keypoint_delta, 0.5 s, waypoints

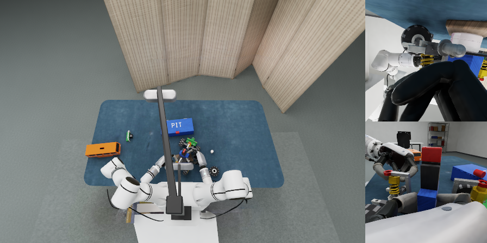R 21 1205 376, -95 15 27, 27 -1 96, 31, tips -1 93 125, -16 121 152, -14 79 81, -30 80 71, -46 83 61. L -55 1196 323, 98 14 -12, 9 17 98, 22, tips -1 92 121, 21 115 146, 18 80 81, 34 81 71, 54 79 71. Camera 1288, -1 88 48, 100 1 0

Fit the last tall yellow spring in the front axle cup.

R500502499508499530491501470t500500501i500499500l500500500 L509492495492528481496538524t500500500i500500500r500500500l500500500
